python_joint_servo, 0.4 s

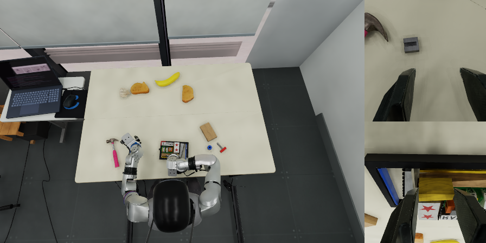R joints -68 -24 87 -9 -51 14 83, 246 -2 45, 35 -6 -94, 13 99 -1, 35. L joints -29 26 -8 11 -68 33 56, 362 250 51, 61 39 -69, 59 -81 6, 47. Camera 68 -35 1104, 35 -2 -94, -7 -100 0
right.servo_j([-1.179, -0.416, 1.519, -0.158, -0.899, 0.236, 1.453])
right.gripper.move(0.035)
left.servo_j([-0.514, 0.461, -0.132, 0.194, -1.182, 0.583, 0.981])
left.gripper.move(0.047)

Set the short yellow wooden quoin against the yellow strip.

right.servo_j([-1.215, -0.419, 1.573, -0.178, -0.858, 0.280, 1.419])
right.gripper.move(0.024)
left.servo_j([-0.493, 0.436, -0.132, 0.198, -1.108, 0.501, 1.067])
left.gripper.move(0.048)
